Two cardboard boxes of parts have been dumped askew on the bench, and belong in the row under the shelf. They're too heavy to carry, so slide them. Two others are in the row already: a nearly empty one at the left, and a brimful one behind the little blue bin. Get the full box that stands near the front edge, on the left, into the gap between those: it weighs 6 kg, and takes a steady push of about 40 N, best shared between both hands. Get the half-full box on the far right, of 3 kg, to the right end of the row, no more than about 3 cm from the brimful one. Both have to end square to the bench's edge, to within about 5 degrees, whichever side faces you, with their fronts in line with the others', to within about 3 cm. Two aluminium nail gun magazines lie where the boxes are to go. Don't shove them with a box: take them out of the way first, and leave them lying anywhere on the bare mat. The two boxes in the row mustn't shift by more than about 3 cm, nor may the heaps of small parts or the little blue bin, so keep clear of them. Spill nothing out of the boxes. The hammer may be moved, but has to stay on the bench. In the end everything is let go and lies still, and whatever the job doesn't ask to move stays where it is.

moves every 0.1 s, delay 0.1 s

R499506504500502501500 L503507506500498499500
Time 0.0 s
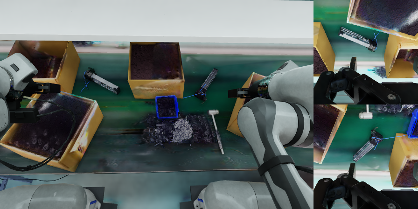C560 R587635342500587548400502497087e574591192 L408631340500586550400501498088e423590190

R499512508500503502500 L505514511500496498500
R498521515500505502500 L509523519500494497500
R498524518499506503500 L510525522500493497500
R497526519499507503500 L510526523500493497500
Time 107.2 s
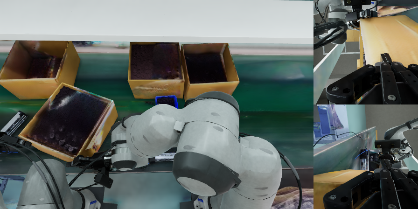C560 R412696288402516491483402508000e532581280 L366696310599510490490600501000e352605256

R505494515 L511492512
R506493517500502500500 L511491513500497499500
R507494518501503500500 L511493514500497498500
R508495520501504501500 L512494516500496498500e503495504
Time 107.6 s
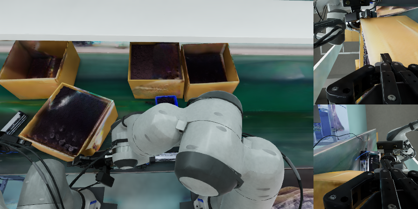C560 R413695289402516490483402508000e532581280 L367695310599511490489599500001e353603255

R509496522501504501500e507497503 L513495516501496498500
R510496522501504501500 L513495518501496498500e504495505
R513493532502505501500e510495503 L515495521501495498500e504495506
R500500500500500500500 L500500500500500500500
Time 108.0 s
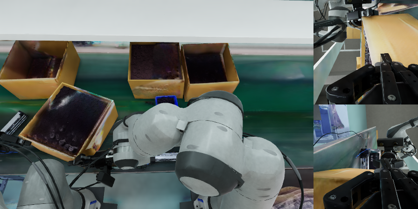C560 R415695290402516491483402508000e533581280 L366695308599511491489599500001e353603254

R500500500500500500500 L500500500500500500500
R503498503 L501502498
R504499501 L496501495
R501498499 L499499499
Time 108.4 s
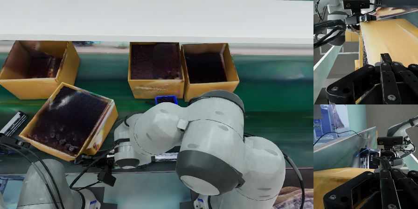C560 R415695290402516491483402508000e533581280 L366695308599511491489599500001e353603254

hold
hold
hold
hold
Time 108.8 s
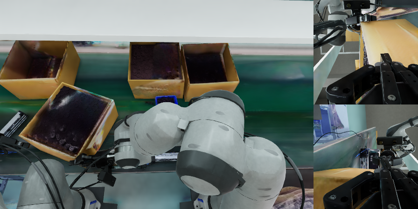C560 R415695290402516491483402508000e533580280 L366695308599511491489599500001e353603254

hold
hold
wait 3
R499501500 L509501496500499500500
R497502500 L518501493500497500500
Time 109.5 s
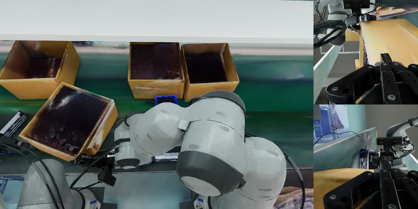C560 R415695290402516491483402508000e533580280 L367695307599511491489599500001e354602253

R495502500 L525501489501496499500
R493502501 L524501488501496499500
R493502501 L521502492500496500500
R494502502 L519501496500496500500
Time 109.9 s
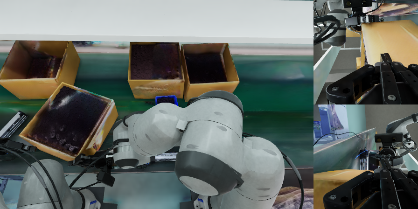C560 R413695289402516490484402508000e532581280 L376696304599510497490599500001e357597251

R493502503499501500500 L513500501501497500500
R493502503 L508501505501497500500
R496502509 L504501508
R501501514 L503499508
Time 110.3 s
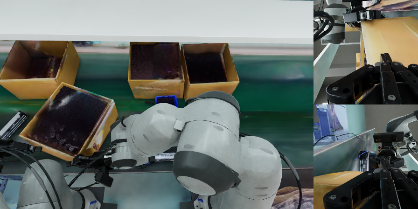C560 R412695289402515490484402509000e532582281 L380696305599510501490599500001e358595250

R505499519 L502497508
R505497524 L504496508
R507496527501504500500 L506494510500498499500
R508495529501505500500 L507492511
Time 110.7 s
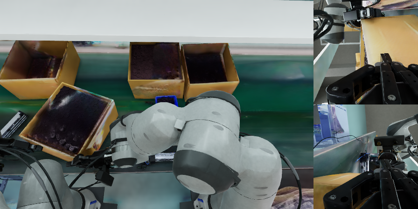C560 R413695289402516487483402509000e532582281 L381695306599511501489599500001e359594250

R508494531501506501500e508497506 L508493512500497499500
R509494532501506501500 L508494513
R511494540502508501500e510497508 L508494514501497499500
R512495534502506501500 L507495515501497498500
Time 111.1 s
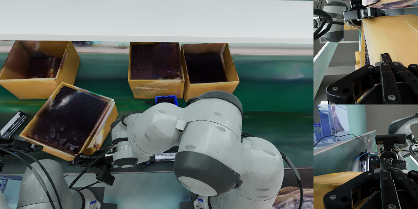C560 R414695289402516487483402509000e532581280 L382695306599511502489599499001e360593250

R510494541502508501500e510498509 L508495516501497499500e503497505
R500500500500500500500 L500500500500500500500
R500500500500500500500
R502501499
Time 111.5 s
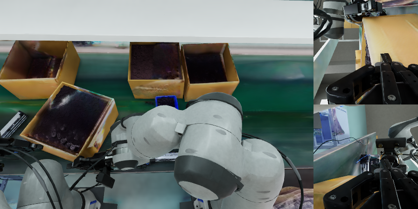C560 R414694289402516488483402508000e532581279 L382694307599511503489599500001e360592251

R499501488
hold
R500500504
hold
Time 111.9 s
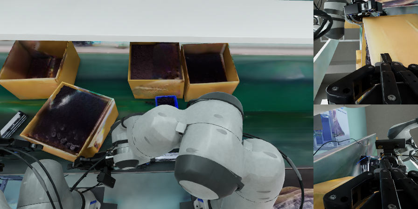C560 R414695286402516486483402509000e532581279 L382694307599510503490599500001e360592251

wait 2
R500502505500502500500 L501501500
R499503509501504500500 L502503499
R498503511501504500500 L502504499
R497502510501504500500 L502505498
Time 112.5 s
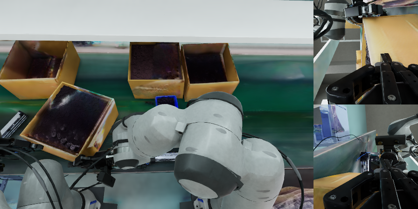C560 R414695289402516490483402509000e532581279 L382695306599510503490599500001e360593251

R498501511501503500500 L502504500500501500500
R499502512500503500500 L503503502
R500501515 L503501506
R502499521 L503498510
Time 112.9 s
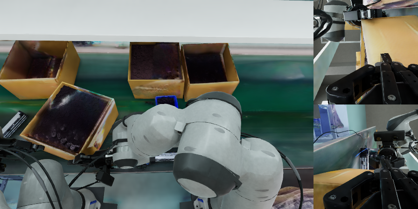C560 R413695291402516492483402508000e532581280 L382696306599510501490600500000e359594251

R506497523 L504496511
R507496526501503500500 L505494513
R508495528501505501500 L506493514501497499500
R508494529501505501500 L506493515501496499500
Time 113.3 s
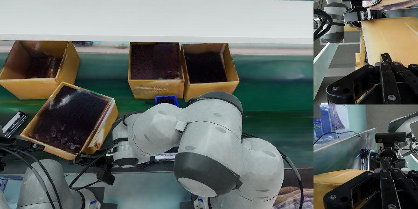C560 R414695290402517490483402508000e532581280 L383695306599511500489599499001e359593251

R510494535502506501500e508497506 L507493516501496499500
R511495533501506501500e508497506 L507494516501496499500
R512494535501506501500e509497506 L506494517501496499500
R513494537502505501500 L509494520501496499500e504495504
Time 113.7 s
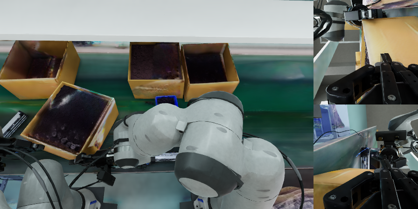C560 R416695292402516492483402508000e533581280 L383695308599510503490600499001e360593251

R509495534501506501500e506498505 L509496517500497500500
R510494534501505501500 L508496518501496499500
R510493540502507501500e508498506 L507497519501496499500e502498504
R510494535501506501500 L508497518501496500500
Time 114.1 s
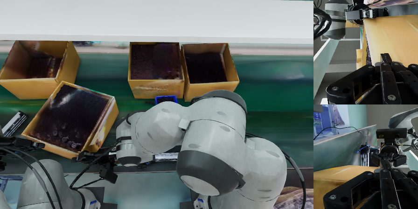C560 R417695293402517492483402507000e534580280 L383694309599510505490599499000e360592251

R511493539501507501500e508498506 L507498517500496500500
R513494535501505501500 L506498518501496500500
R509494534501506501500e507499506 L505498519501496500500e502498504
R510495532501505501500 L507498517500496500500
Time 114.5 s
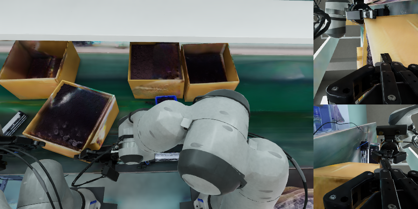C560 R419695296402517494483402508000e535580280 L384693310599510506490600499000e361592251

R509495535502506501500e507499507 L505498518500496500500e502498505
R511495533502506501500 L506499517500496500500
R511494540502507501500e509499508 L504499518501496500500
R511495534502505501500 L504499518501496500500
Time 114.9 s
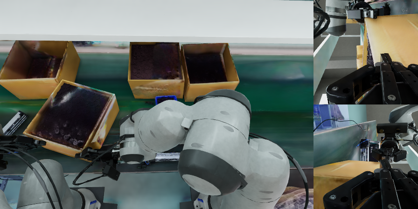C560 R421695300401517496483402507000e535579280 L385693312599509508491600499000e361591251

R506496529501505501500 L503500514501497501500
R506496531502506501500e504500506 L503500514501497501500
R507497531502506501500 L503500515501496501500
R508497533501506501500 L504500516500496501500
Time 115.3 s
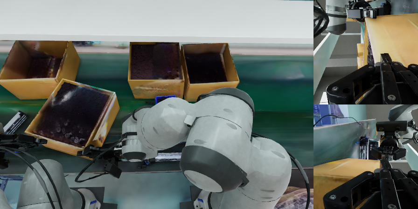C560 R421695301401516497484402507000e536579281 L385693313599510509490600499000e361591252

R508497532501506501500 L504500516500496500500
R508497532501506500500 L503500516501497500500
R509497536502507500500e505500506 L504500518501496500500
R511497541502507500500e505500507 L504500518501496501500
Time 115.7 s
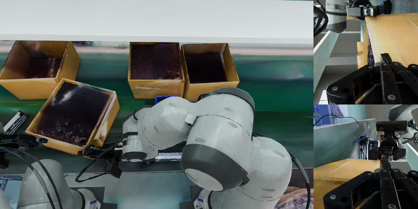C560 R422695302401516499484402507000e537579282 L385693314599510510491600498000e362591252

R500500500500500500500 L500500500500500500500
R500500500500500500500
R502501498 L496500497
R499502487 L496500497
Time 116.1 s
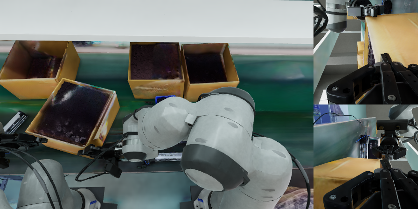C560 R422695298402517496483402507000e537579281 L385693314599510510490600499000e362591251

L497500498
R501499503
hold
hold
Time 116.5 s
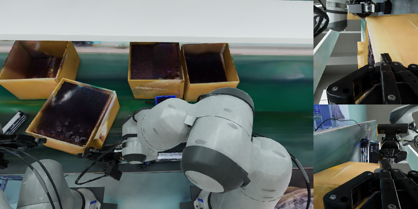C560 R421695298401517496483402507000e536579281 L384693313599509510491600499000e361592252

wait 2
R500500504500501500500 L495506501500501500500
R498501509500502501500 L491510502500503500500
R496501513500503501500 L488510503500504500500
R495503513500503501500 L489506503501504500500
R497502513 L497501506
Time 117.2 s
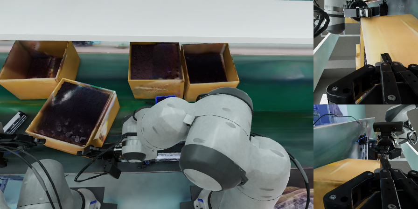C560 R420695301401515499484401507000e536579282 L380696314599510506490599500000e358595253

R499500515e500503506 L505499509
R499498518 L509496511
R502496521 L508494514
R504495524501504500500 L507492515
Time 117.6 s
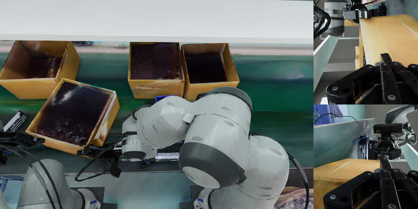C560 R421695301401516497484402507000e536580282 L380696315599511504489599499001e357596254

R506494526501505500500 L506490517500497499500
R506494527501505500500 L505491518500496499500
R505495526501505501500 L505493517501496499500
R505497527501505501500e504501505 L504494517501497499500
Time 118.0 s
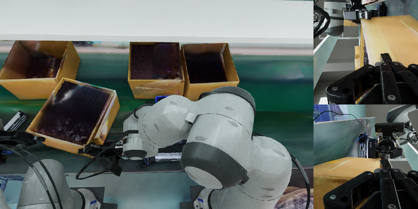C560 R422695302401516498484402507000e537579282 L380695316599511504489599498001e358595254

R505496530501505501500e504501506 L504494519501497499500
R507496529501504501500 L504494520501497499500
R506497530501506500500e504500505 L504494521501496499500e501499506
R508497530501505500500 L505495521501497499500
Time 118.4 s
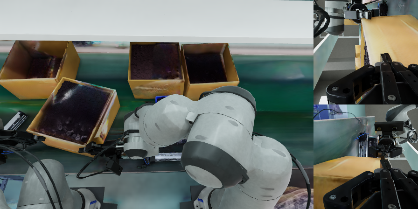C560 R422694304401515498484401507000e537579283 L381695317599511505489599498001e358595254

R509498532501506500500e505500506 L504496520501496499500
R508498531501506500500 L503496521501496499500
R506498528501506500500 L501497519501497500500
R506498532501506500500e504501507 L501496521501496500500
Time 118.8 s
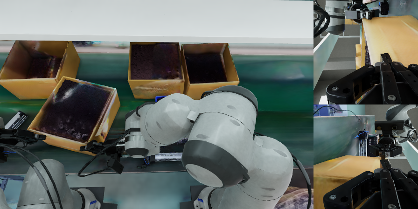C560 R423694306401516500484401507000e538579283 L381694318599510506490599499001e358595255

R507499531501506500500 L502497520501496500500
R506499531501506500500 L502497520501496500500
R507499537502507500500e504502509 L502497521501496500500
R500500500500500500500 L500500500500500500500
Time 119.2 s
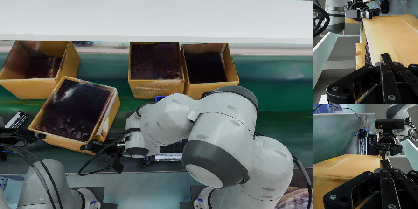C560 R424694307401516501484401506000e538579283 L381694319599510506490599498001e358595255

R500500500500500500500 L500500500
R496501496 L496500495
R497501499 L497500496
R497501499 L498499497
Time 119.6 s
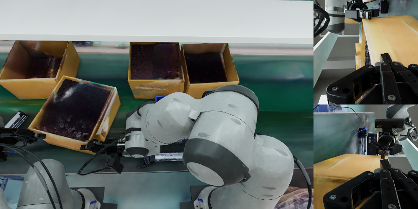C560 R423694306401516501484401506000e538579283 L380694318599511506489599498001e358595255

R499501502
R500501502
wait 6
R500504504500501500500 L502504503501499500500
R499507508500502500500 L504508505
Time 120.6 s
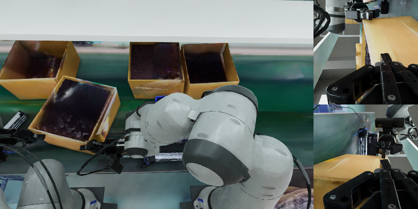C560 R423694307401516502484401506000e538579283 L380694318599510506490599499001e358595255

R500504511 L504505509
R501499514 L503499511
R501496517 L502494512501499500500
R502495519501502500500 L502492514
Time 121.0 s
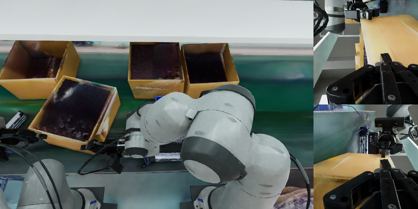C560 R423696308401516502484401507000e537580284 L381695319599511506489599499001e358596255

R503494521e504499502 L503492515501497499500
R503494522 L503492516500497499500
R506493525501504500500 L504493519500497499500
R509493527501505501500 L505494519501497499500
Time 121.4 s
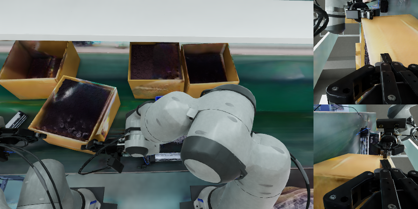C560 R423696307401517501483402506000e538580285 L381695319599511506489599499001e358595255

R511492532501506501500e507497502 L506495520501497499500
R512493529501505500500 L506495521501496499500
R513493534501506500500e508497502 L504496522501496499500e501500506
R512493530501505501500 L506497522500497500500
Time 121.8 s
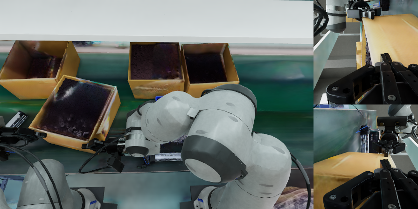C560 R424695308401517502483402506000e538580285 L382694320599510507490599499001e358595255

R513494535501506501500e507498503 L504497525500496500500e501501508
R515493531501504500500 L508499521
R517490543502507501500e510496503 L506500521501497499500
R500500500500500500500 L500500500500500500500
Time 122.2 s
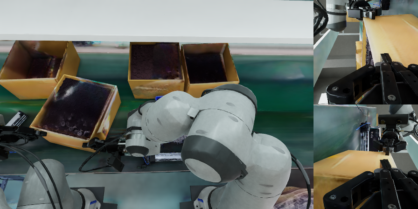C560 R425696309401517503484402506000e538580285 L382693322599510508490599499000e359594255

R500500500500500500500 L500500500
R503498504
R501499496
R500498498
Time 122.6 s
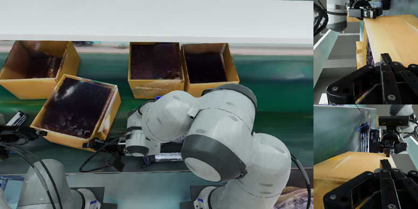C560 R424696309401517503483402506000e538580285 L382693322599510507490599499000e359594255

R501498499
R501498499
hold
hold
hold
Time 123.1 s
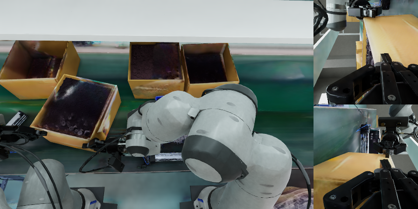C560 R425696309401517503484402506000e538579285 L382693322599511507489599498000e359595255

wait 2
R501499504500501501500 L502507500500499499500
R501498508 L504513501501498499500
R502498511 L504509505
R501498511 L503502511
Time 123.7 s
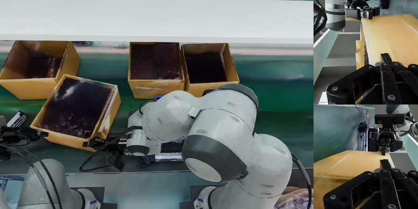C560 R425695311401516504484401507000e538579285 L383696322599509509491600499000e358596256

R502497513501501500500 L502496514
R502496516 L502493517
R503495519501503501500 L503492518
R504494521501504501500 L504491520501497499500
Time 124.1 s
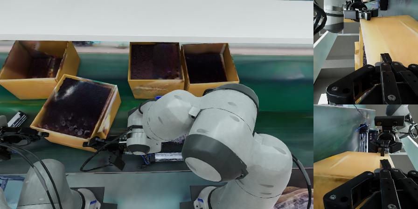C560 R425695311401516502484401506000e539579285 L383696322599511507489599498001e358596256

R505494523501504501500 L505492521501496499500
R506495524501505500500 L507492523501496499500e502498504
R507496526501505500500 L508493523501497499500
R507496526501505500500 L509492526501496499500e502499505
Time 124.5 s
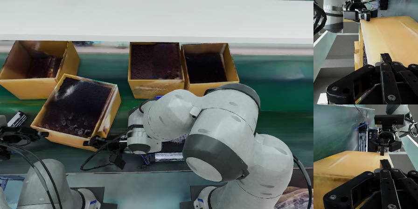C560 R426694312401516503484401506000e539579285 L382695323599511509490599498001e358595256

R508497528501505500500e505500505 L509494524
R508497528501505501500 L508495524501496499500
R508498530501506500500e505501507 L505496522501497499500e499502504
R508498528502505500500 L506496523501497499500
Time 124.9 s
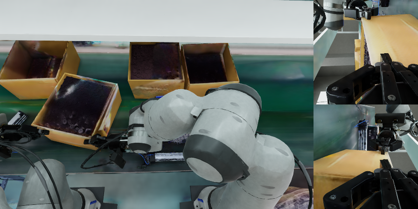C560 R427694314401516504485401506000e539579285 L383694325599511509489599498001e359595257

R507499529502506500500e505501508 L504497522501497499500
R506498529501505500500e506502509 L505497523502496499500e499503504
R507498531501505500500 L504497524501496499500
R506499529501505500500 L504498522501496500500
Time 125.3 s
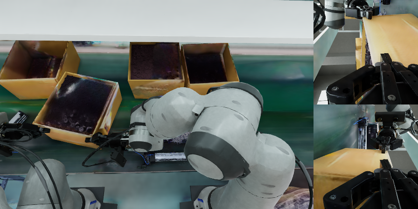C560 R427694316401516505485401506000e540579285 L384694326599510510490599498000e359594257

R506500528501506500500 L503498523501496500500e499503504
R508499530501506500500 L505498523501497500500
R511499534502507500500e504501506 L507498527501496500500e498503505
R510499533502506500500 L509499524
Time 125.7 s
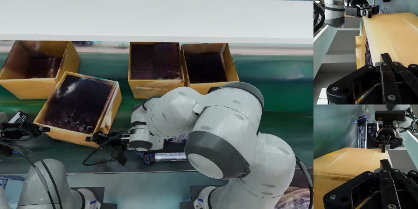C560 R428694318401516507485401506000e541579286 L384693328599511511489599498000e359594258

R508499529501505500500 L506499522501497499500
R508499527501505500500e503501505 L505500519501497499500e498504504
R509499528501505500500 L504500521501497499500
R511498529501506500500 L504500522501497500500
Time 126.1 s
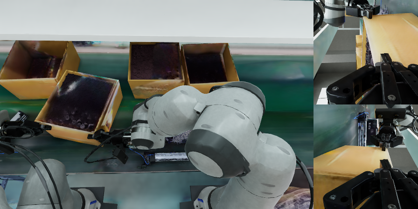C560 R429694320402515508485401506000e541579286 L385693330599510512490599498000e359594258

R512498529501506500500 L503500522501497500500
R514497534501507500500e507500505 L504499524501497500500e499503505
R515497536502507500500e507499506 L505499524501497500500
R500500500500500500500 L500500500500500500500
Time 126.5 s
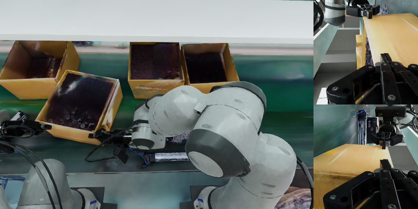C560 R429694317401515506485401507000e541578286 L385693330599510511490599498000e359595259

R500500500500500500500 L500500500
R501501498 L497500496
R497502488 L497500496
L498500497
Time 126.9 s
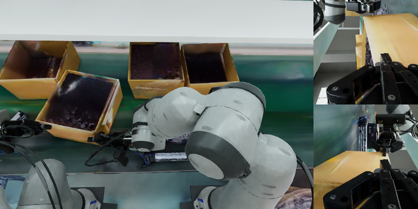C560 R429694316401515506485401507000e541578285 L384693330599510512490599497000e359595258

R501500504
hold
R499501498
hold
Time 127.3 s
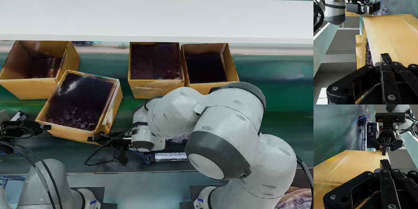C560 R430694317401515506485401507000e541579286 L384693329599511511490599498000e358595258

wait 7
R499502505501502500500 L494504501500502500500
R497505510501503500500 L488507502501504500500
R495505513501504500500 L485507504501504499500
R495502513501503500500 L487506504500504499500
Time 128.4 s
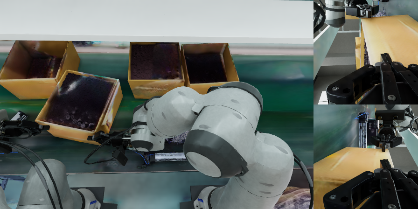C560 R428696320402515510485401506000e540579286 L380695330599510508490599499000e356598259

R499499513 L497502506
R503497514 L505498510
R506495517 L510495510
R509493521500503500500 L507493513500498500500
